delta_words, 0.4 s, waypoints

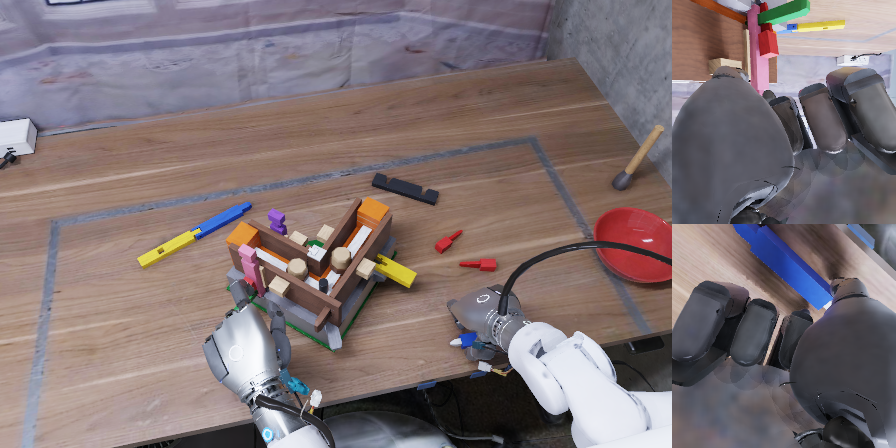R 224 864 350, 12 99 2, 11 1 -99, 34, tips -33 -136 248, -32 -182 251, -8 -135 151, 11 -139 143, 32 -146 135. L -113 725 356, 1 61 79, -80 -47 37, 25, tips -21 150 239, -20 182 240, 0 141 147, 18 144 139, 35 150 128. Camera 883, 0 83 56, 100 0 0

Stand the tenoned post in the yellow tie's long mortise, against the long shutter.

R down 10 tipaway 0 close 34t503493498i502508498m500500500 L up 1 close 1t500500500i500501500r500500500
